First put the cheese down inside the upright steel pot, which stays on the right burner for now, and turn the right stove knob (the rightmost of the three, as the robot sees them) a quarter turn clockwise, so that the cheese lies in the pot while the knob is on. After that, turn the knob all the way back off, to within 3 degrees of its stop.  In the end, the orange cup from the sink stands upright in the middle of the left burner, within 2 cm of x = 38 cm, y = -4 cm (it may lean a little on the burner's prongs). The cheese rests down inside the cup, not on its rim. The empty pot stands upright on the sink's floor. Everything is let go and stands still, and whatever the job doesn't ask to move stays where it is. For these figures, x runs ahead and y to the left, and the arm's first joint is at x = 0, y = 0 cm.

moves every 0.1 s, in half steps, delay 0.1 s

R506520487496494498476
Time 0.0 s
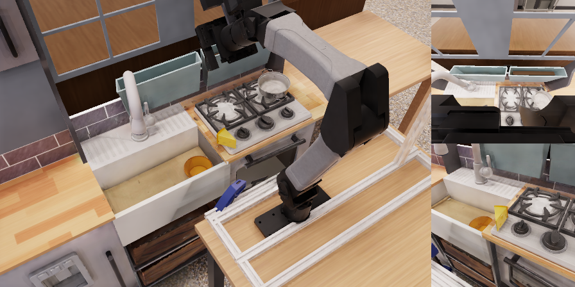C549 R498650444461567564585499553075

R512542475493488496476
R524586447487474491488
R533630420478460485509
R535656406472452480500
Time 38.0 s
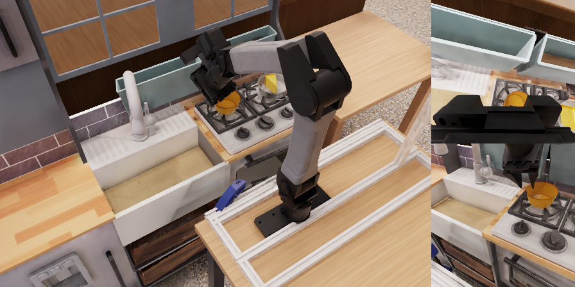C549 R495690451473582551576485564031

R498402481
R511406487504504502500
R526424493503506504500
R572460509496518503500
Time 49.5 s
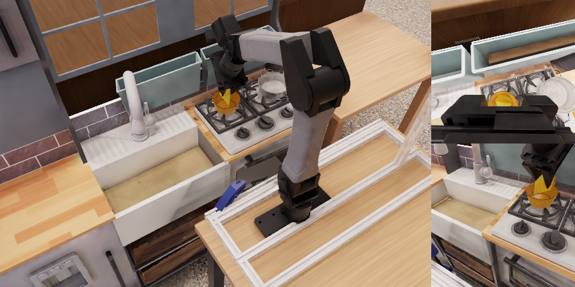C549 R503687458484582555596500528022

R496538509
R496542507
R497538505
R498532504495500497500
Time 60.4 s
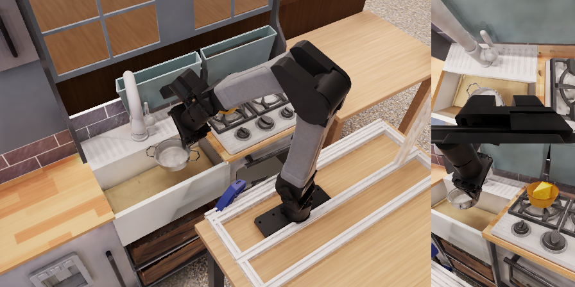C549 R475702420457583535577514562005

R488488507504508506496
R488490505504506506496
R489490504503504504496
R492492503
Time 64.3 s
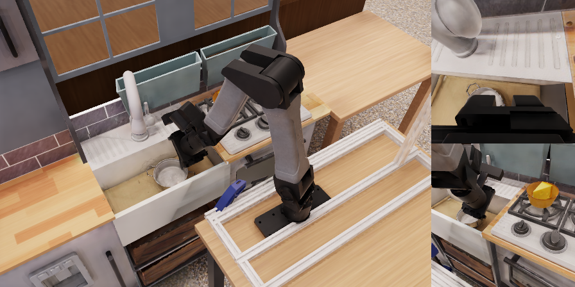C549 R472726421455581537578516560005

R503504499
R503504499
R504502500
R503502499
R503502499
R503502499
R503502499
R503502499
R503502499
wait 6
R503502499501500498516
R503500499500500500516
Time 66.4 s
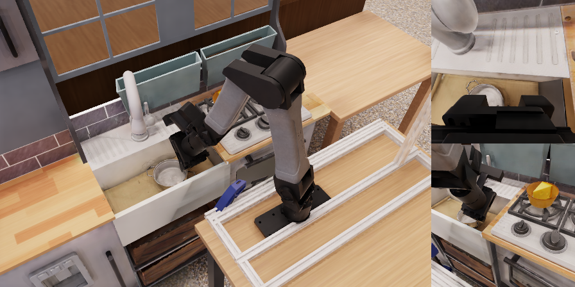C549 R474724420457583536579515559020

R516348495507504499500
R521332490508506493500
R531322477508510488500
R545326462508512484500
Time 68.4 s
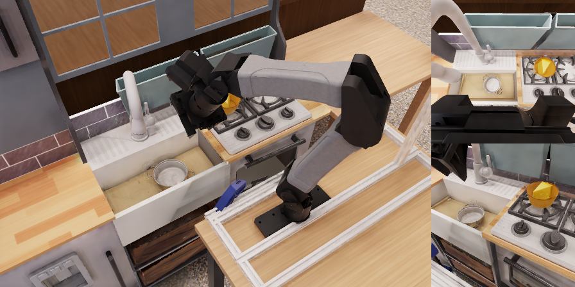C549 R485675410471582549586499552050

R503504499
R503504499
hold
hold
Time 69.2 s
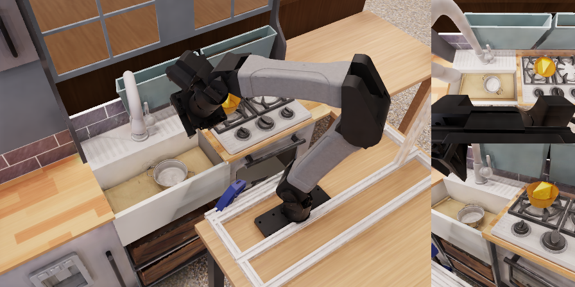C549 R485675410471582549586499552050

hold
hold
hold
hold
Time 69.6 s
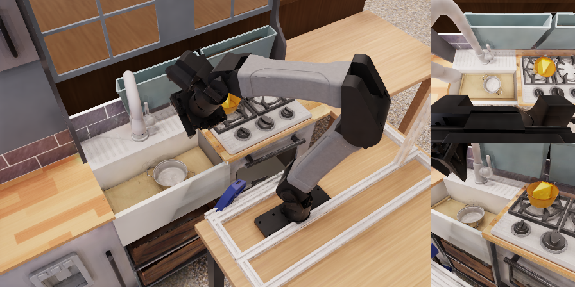C549 R485675410471582549586499552050

done
